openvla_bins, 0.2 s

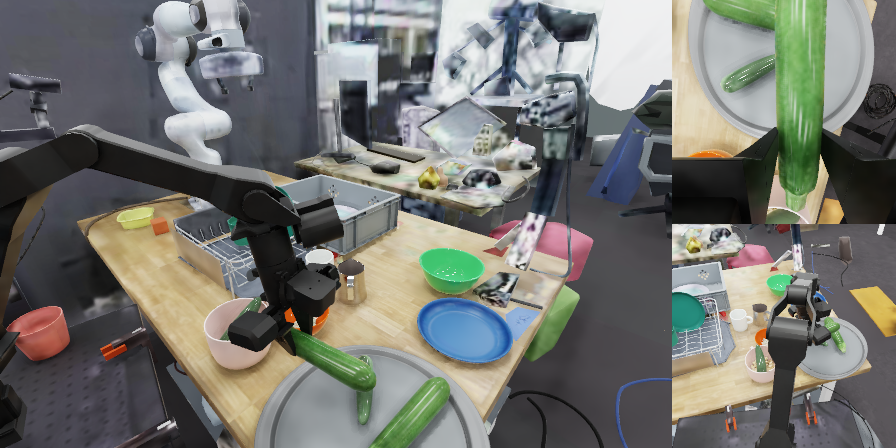R -57 182 516, 22 93 31, -54 38 -75, 30. Camera 529, -4 -90 -43

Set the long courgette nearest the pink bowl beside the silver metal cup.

130 128 130 128 125 127 69
